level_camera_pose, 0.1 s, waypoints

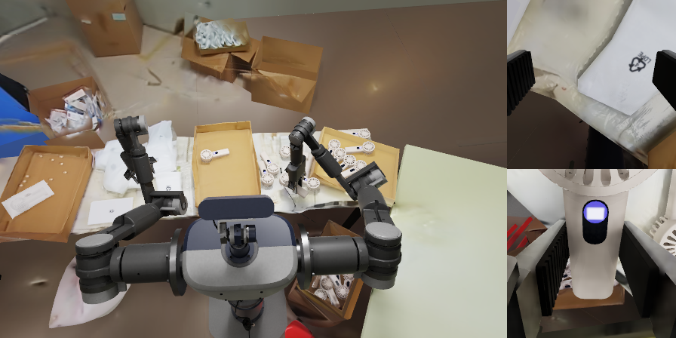R 201 1214 589, 13 99 -11, 62 0 79, 32. L -471 1175 621, -2 100 -6, 73 6 68, 74. Camera 1318, 0 87 49, 100 0 0
R550804397513599489562500579032 L382794405498600494573506568074

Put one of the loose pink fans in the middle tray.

R551803398514599490562499579000
